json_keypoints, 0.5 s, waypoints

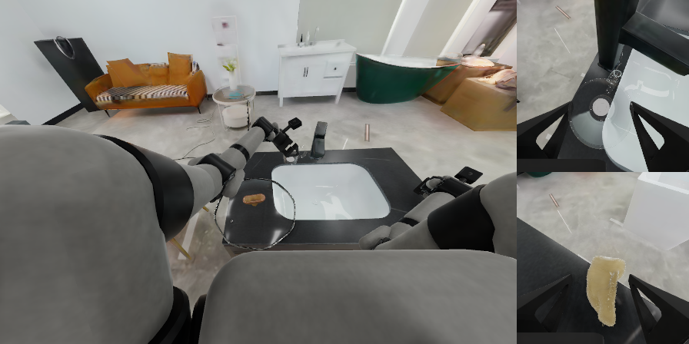R 424 -581 23, 40 -63 -67, -84 -54 0, 89. L 670 -64 80, 26 -63 -73, -92 -39 0, 89. Base. Camera 63 62 554, 70 4 -72, 1 -100 -5
{"right": {"points": [375.7, -506.1, 103.1, 469.9, -551.5, 22.9, 378.5, -610.7, 23.0]}, "left": {"points": [638.7, 11.2, 168.0, 620.1, -85.3, 80.1, 720.7, -42.7, 80.0]}, "base": [0.0, 0.0, 0.000]}

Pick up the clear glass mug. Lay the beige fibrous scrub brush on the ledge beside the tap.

{"right": {"points": [374.3, -507.0, 102.4, 468.3, -552.6, 22.1, 376.7, -611.5, 22.2]}, "left": {"points": [640.0, 5.2, 164.9, 621.3, -91.5, 77.3, 722.0, -49.1, 77.1]}}
